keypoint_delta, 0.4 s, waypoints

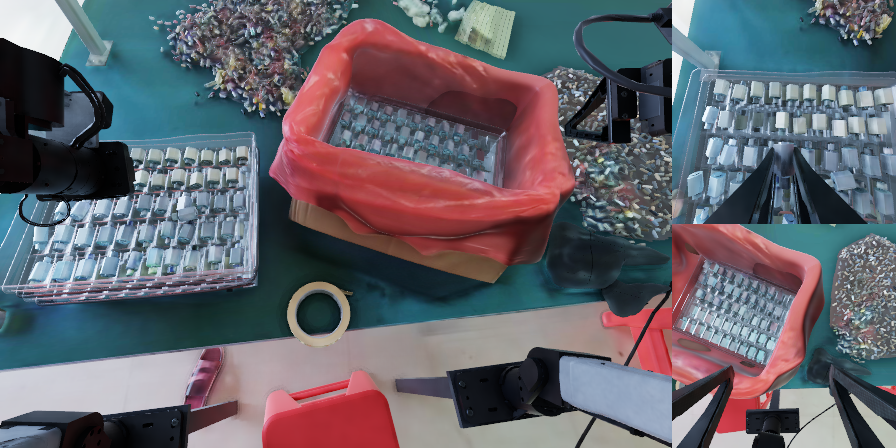R 342 248 266, -5 88 47, 99 0 10, 98. L -297 396 270, -11 85 52, 99 3 16, 19. Camera 550, 6 89 45, 100 -6 0

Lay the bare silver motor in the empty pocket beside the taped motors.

R500500500 L466500532500495505523497512
